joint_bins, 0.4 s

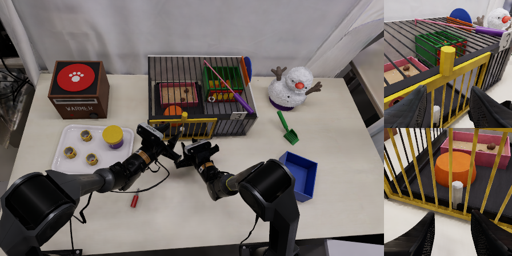R joints 36 119 -35 15 -54 -4, 381 -83 64, 83 35 -43, 39 -92 2, 36. L joints -42 110 -45 0 -49 -5, 379 -21 165, 76 -62 -22, -62 -78 5, 42. Camera 3 3 867, 48 -11 -87, -3 -99 10

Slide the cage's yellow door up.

131 142 128 125 109 133 93 133 132 118 140 129 127 109
